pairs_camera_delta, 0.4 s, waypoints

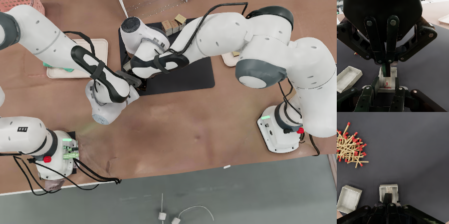R -126 -213 1093, 1 25 97, 89 43 -12, 3. L -136 -189 1105, 38 -63 67, 90 42 -12, 32. Camera 1040, -1 -25 -97

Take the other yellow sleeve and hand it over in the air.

R: position x=+10 y=-21 z=-21 rotation rx=+0.0 ry=-0.1 rz=+0.1 grip=+12 | L: position x=+0 y=+1 z=-1 rotation rx=+0.3 ry=+0.1 rz=+0.0 grip=-1
